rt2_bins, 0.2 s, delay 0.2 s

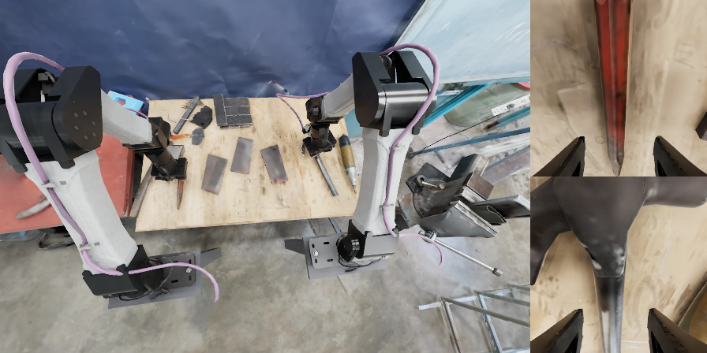R 344 -290 52, -11 -27 -96, 25 -94 24, 41. L 292 245 50, -14 1 -99, -9 -100 0, 44. Camera 55 -1 754, 29 -9 -95, -12 -99 6

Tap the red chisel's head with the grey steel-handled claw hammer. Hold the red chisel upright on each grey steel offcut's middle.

0 127 128 124 128 128 128 137 126 128 124 128 128 128 131
